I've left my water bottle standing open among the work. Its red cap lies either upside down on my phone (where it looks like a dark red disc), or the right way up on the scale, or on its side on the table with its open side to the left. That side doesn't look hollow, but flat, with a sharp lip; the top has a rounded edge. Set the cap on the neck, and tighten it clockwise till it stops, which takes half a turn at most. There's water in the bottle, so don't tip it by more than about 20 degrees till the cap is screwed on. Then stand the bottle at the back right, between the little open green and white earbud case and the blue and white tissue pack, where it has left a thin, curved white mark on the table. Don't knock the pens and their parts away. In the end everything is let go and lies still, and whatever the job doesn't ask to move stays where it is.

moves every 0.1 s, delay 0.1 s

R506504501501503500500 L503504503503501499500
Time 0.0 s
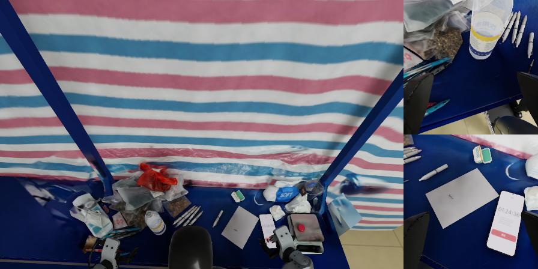C548 R558723320468560573592504538082e561718255 L418725310535558574592492462081e425723250

R513507503502507500500 L505509506505503498500
R529516506504515499500 L509516512510505497500
R543523509506522497500 L512521517513507496500
R552530510507527496492e480517498 L513524519515508496500e526515494
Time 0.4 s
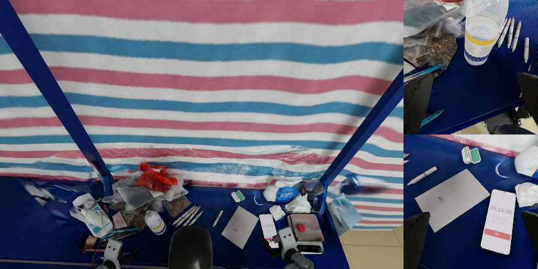C548 R564727322476557579596504527082e558721254 L421730313541549577590490458081e430728250

R555531511507528495492e481516504 L514525519515508497500e521510494
R555533511507527496492 L517523519516509496500
R554534511507527497495 L518522520517509495500
R554537508506527496494 L515521518515508497500
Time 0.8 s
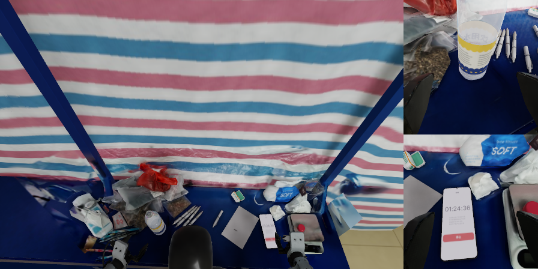C548 R584739326506549587600501492072e550728257 L425739320550532581586493450081e439733250

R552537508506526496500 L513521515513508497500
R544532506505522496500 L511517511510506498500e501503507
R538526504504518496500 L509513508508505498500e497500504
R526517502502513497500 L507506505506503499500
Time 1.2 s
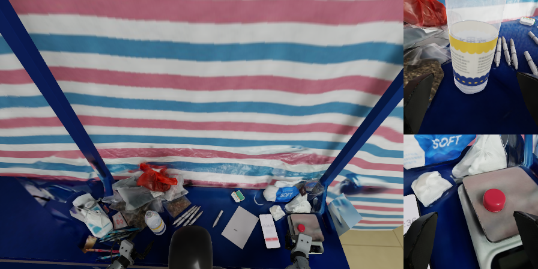C548 R601751330533543584593502463068e546733265 L429747325557518580582497443081e443736255

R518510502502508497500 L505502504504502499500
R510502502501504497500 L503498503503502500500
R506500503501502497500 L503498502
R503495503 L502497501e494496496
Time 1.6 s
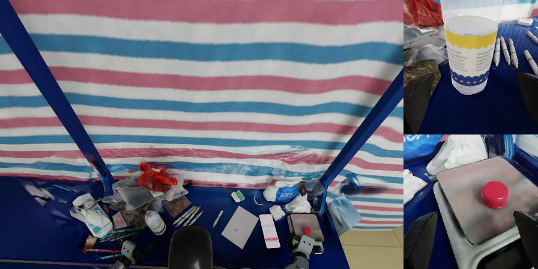C548 R607757329542542580588502453068e546733268 L430749326558515580581498441081e442736255

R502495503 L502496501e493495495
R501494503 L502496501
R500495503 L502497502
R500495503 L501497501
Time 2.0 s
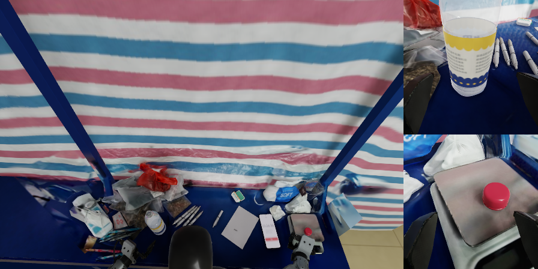C548 R608757329544541580588501452068e546733269 L430749326559515579580499441081e440735254

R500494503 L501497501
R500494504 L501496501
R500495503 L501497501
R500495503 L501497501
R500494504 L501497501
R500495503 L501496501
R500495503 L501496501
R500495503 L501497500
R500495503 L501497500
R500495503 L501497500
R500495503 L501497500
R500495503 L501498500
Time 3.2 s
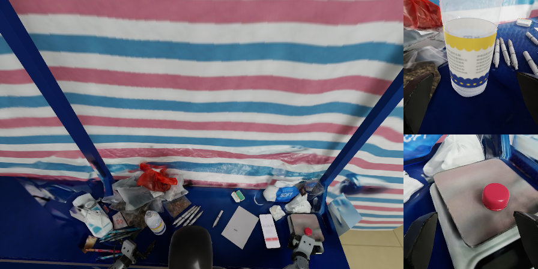C548 R608757329544541580588500452068e546733269 L430749326559514579580499441081e440735254

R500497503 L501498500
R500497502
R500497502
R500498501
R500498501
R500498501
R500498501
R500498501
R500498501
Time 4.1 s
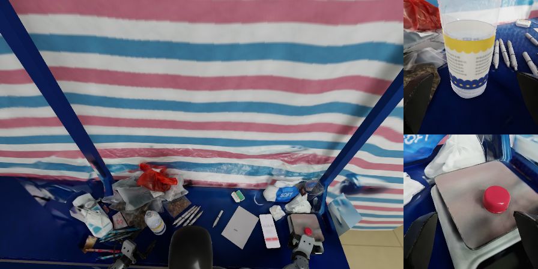C548 R608756330544540581588500452068e546733269 L431748326559514579580499440081e440735254

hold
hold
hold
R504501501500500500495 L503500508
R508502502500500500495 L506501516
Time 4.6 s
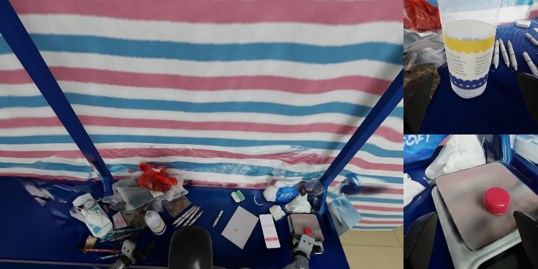C548 R608756330544540581588500453067e546733269 L431748326559514579580499440081e440735254

R517506504500500501493 L512503525
R523510506500500501495 L517506529
R523512507500501502494 L517508527
R518516507 L516508523
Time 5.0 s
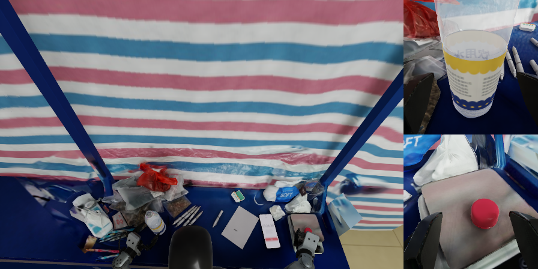C548 R615756333544539581588499453058e551730272 L435748335559513580580500440081e440737259

R511514508 L512507517
R507513508 L510506513
R503511506 L507505508
R502507504 L505503506
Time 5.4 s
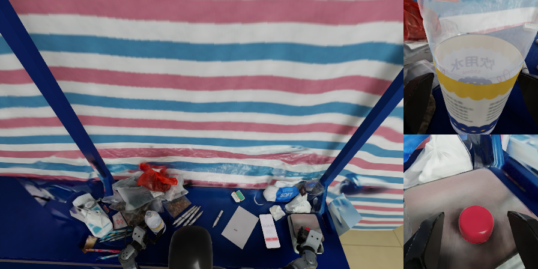C548 R619760336544540581588500452056e557726278 L438750340559514579580500440081e441738263

R500505502 L504502504
R500502502 L503501503
R500501501500500500460 L502501502500500500460
R500500501500500500460 L502501502500500500460
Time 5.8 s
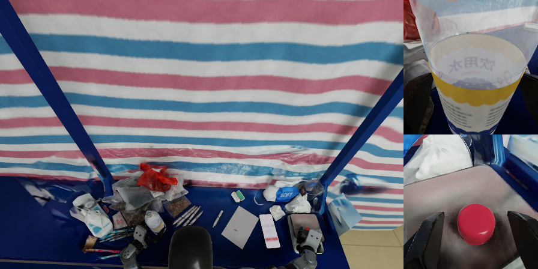C548 R619761336544541580588500452049e558725279 L439750341559514579580499440075e442738263

R500499502500500500460 L502501502500500500460
R499500502500499500469 L502500502500500500460
R499499502500499500469 L502501502500500500460
R500499502501499499469 L502501502500500500460
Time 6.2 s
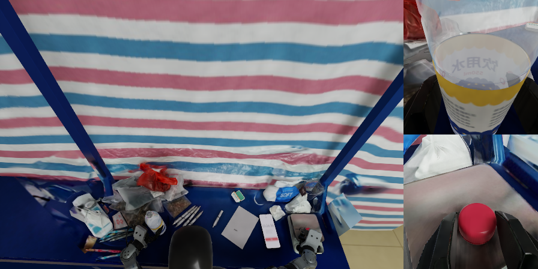C548 R619761336544541580588500452032e558725279 L439750341558514580581499441060e442738263

L502501502
L502501502
L502501502
L502501502
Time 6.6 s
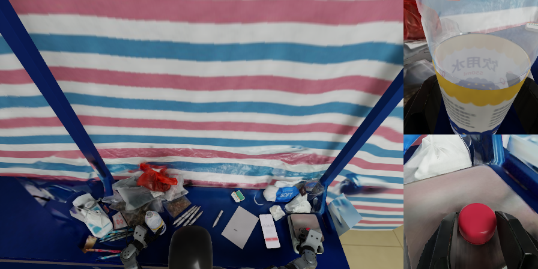C548 R620761336544540580588499452032e558724279 L439750341558514580581499441060e442738263

L502501502
L502500501
hold
hold
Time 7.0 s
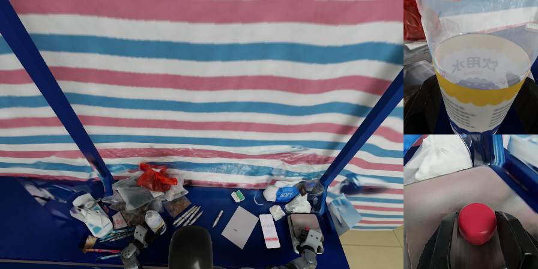C548 R620761337544540581588499452032e558724279 L439750342558514580581499441060e442738264

R499494500 L501496500
R499489500 L501493500
R497477501500499500490 L502488500500501500490
R493472501500498501490 L503484500501502500490
R476470505500491501490 L506478502502504501490
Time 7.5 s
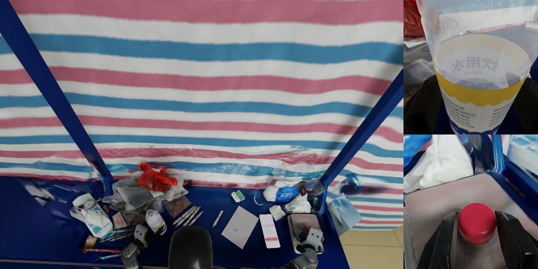C548 R619757337543540581589498454032e557726277 L440750342558516579581497441060e442738263

R462471510501485501490 L509474503503505500490
R449473514501479501490 L517477505503509500490
R444473515501476501490 L524480507504512499490
R440474516501475501490 L530485509503515499490
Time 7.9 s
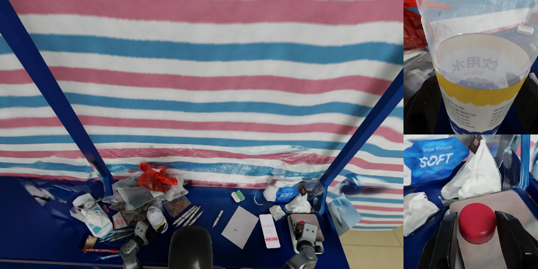C548 R603746341524541588597498475032e554729273 L444744343565517574576498435060e440738266

R439475515501475501490 L534487508503517499490
R438476515501475501490 L536490508503518499490
R438476514500475502490 L536493508502518499490
R438476513500475502490 L536494508502518500490
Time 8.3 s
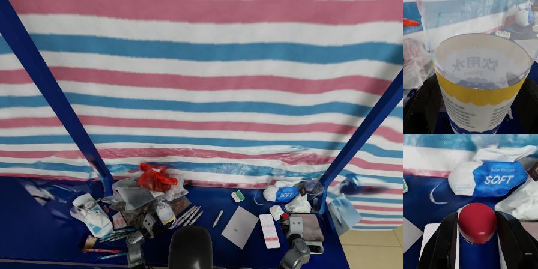C548 R584738346499540592600498501032e554729271 L455741347577515562563497422060e439738272

R439476513500475502490 L535495508502518501490
R438476513500475502490 L535496507502518500490
R439476513500475502490 L535496508502517500490
R439477512500475502490 L534496507502517500490
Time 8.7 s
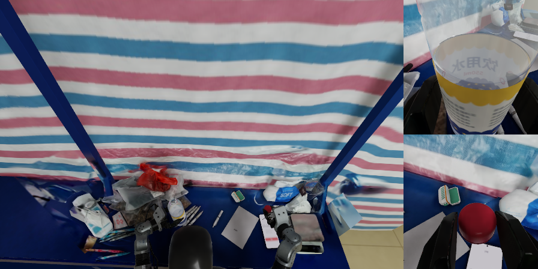C548 R562728351471540587595498532032e556727274 L467741350588515544545497411060e439737281

R439478512499475502490 L533497507503517500490
R439478511499475502490 L532498507503516499490
R440479511498475502490 L531498507502516499490
R440480511498475502490 L529497507502515499490
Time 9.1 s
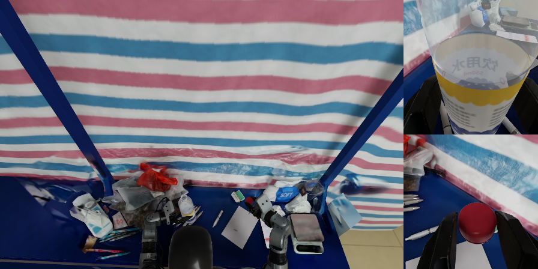C548 R540719356446539575580498560032e558723284 L479742354595515526527497404060e442734290

R442480511498476502490 L526497507502514499490
R443482509497476502490 L523497506503512499490
R444482508497475502490 L521497505503511499490e506485523
R445482505497475502490 L519496505503510499490e506484521
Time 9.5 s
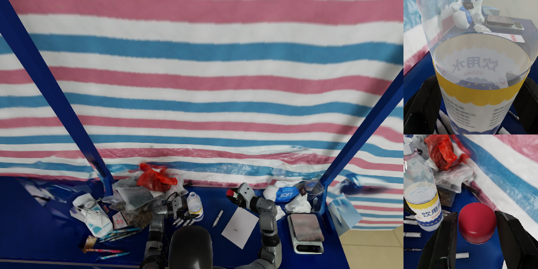C548 R518710359426539554558497581032e557716298 L488743356598515511511496401060e445731299

R447481503497475501490 L518494505502509498490
R448482498497475501490 L515492505503507497490
R449482495498475502490 L511491504503505497490
R457485493498479502490e484478520 L508491504503504498490
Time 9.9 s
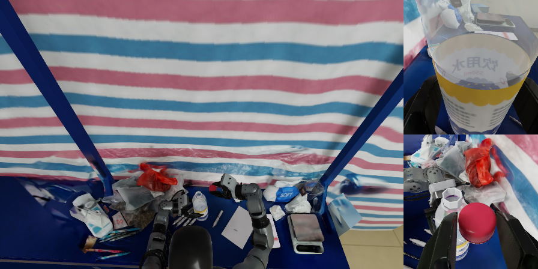C548 R499703359413540529531498595032e551707310 L493745357599516501502496400060e448726305

R465486494498482502490e487478515 L507490504503503498490
R475489495498487502490 L506490504504503498490
R481490497499491503490 L505490504504502498490
R488492497500494503490 L504490504504502498490
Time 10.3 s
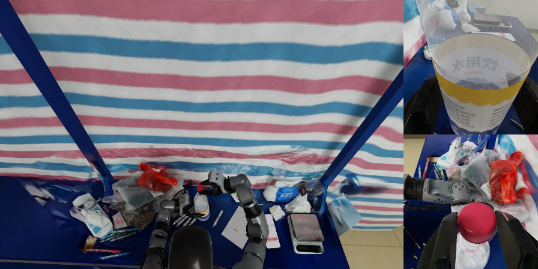C548 R488700357410541511512500599032e546701315 L495745357599515498499495400060e450724308

R491492498500496503490 L504489504504501498490
R494492499500498503490e502492501 L503488504504501498490
R494491499501498503490e503491500 L503488504504501498490
R495491498501498503490 L503488504504501498490
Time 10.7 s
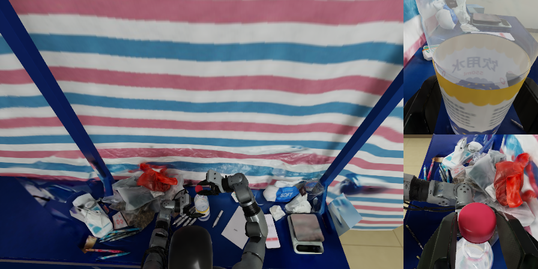C548 R486700356409542508508500600032e546699316 L495745357599515497498495400060e450723308

R494491498501498503490 L503488504504501498490e497495504
R496491500501499503490 L503488504504500498490e496495503
R496490500501499503490 L503487505504500497490
R496490500501499503490 L504486505504500497490
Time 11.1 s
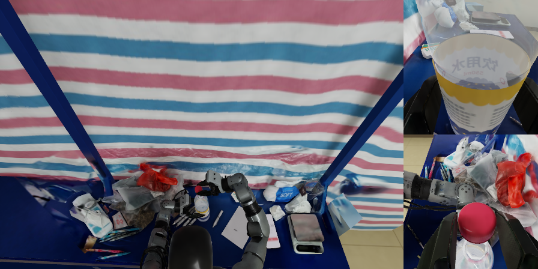C548 R486700356409542506507501600032e546698316 L495746357599516497498495400060e449723309

R496490499501499503490 L503487504503500498490
R497491500501499503490 L503486505504500497490
R497490500501499503490 L502487505504500497490
R496491500501500503490 L501488505503500497490
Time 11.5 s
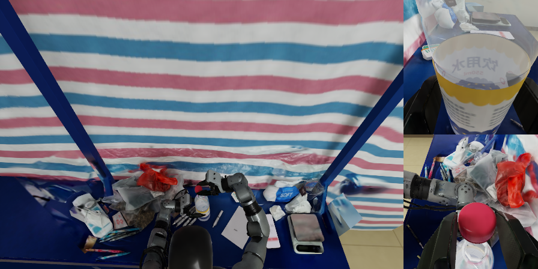C548 R486700356409542506507501600032e546698316 L496746357599516497498495400060e449723308

R496491499501500503490 L502486505504500497490
R496491499501499503490 L502486505504500497490
R497491499501499503490 L502485505504500497490
R497491499501499503490 L502487505504500497490
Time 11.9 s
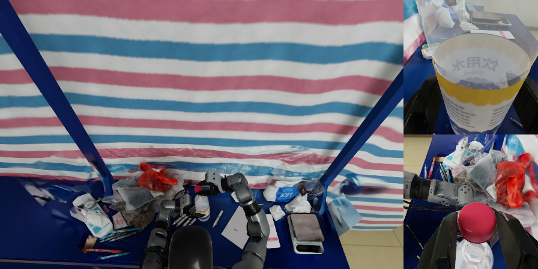C548 R486700356409542507508500600032e546698316 L496746357599516497498496400060e449723308

R497491500501499503490 L502487505503500497490
R497491500501499503490 L502488505503500497490
R497491500501499503490 L502486505504500497490
R497491500501500503490 L502486505504500497490
